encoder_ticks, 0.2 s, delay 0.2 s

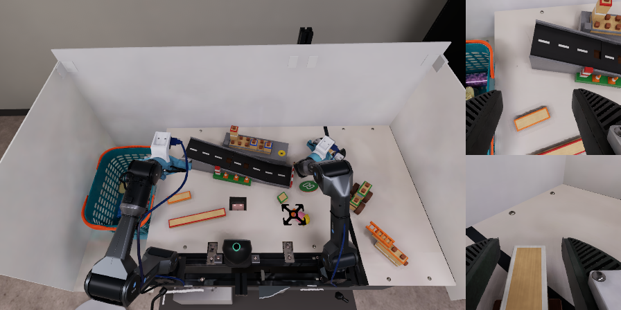R joints 10 127 -63 71 -63 -30, 490 -397 46, 63 -74 -25, -76 -65 2, 62. L joints -11 59 -65 4 61 -4, 282 253 258, 64 -6 -77, -10 -100 -1, 68. Camera -196 35 1006, 56 2 -83, 0 -100 -2
2161,3498,1335,2859,1330,1708,62,1922,2722,1303,2092,2746,2000,68

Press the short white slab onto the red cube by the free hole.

2160,3497,1334,2859,1337,1711,58,1922,2722,1303,2092,2746,2000,70
